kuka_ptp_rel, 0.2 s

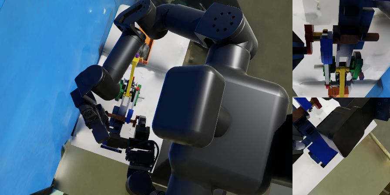R joints -56 -19 83 -101 12 29 77, 310 75 126, -26 23 -94, 68 74 0, 15. L joints 26 29 -23 -126 86 45 33, 178 -3 63, 21 -67 -71, 3 -72 69, 13. Camera 124 99 1150, 6 -18 -98, -95 -32 0

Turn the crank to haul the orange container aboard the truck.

R: GRIP(0.0)
L: PTP_REL {A1 0.55, A2 0.88, A3 0.96, A4 -1.13, A5 1.25, A6 0.20, A7 0.47}
L: GRIP(0.0)
